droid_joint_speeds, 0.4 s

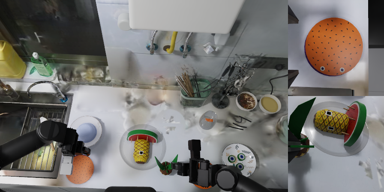R joints -72 -91 97 -142 -125 25 -32, 279 -182 108, 28 46 -84, 15 -89 -43, 3. L joints -102 70 -121 -115 -28 -41 -61, 319 277 76, 0 0 -100, 0 100 0, 80. Camera 52 -26 1252, 45 0 -89, 5 -100 2

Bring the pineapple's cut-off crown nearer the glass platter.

[0.13, -0.14, 0.14, -0.17, 0.29, -0.08, 0.09, 1.00, 0.00, 0.00, 0.00, 0.00, 0.00, 0.00, 0.00, 0.25]
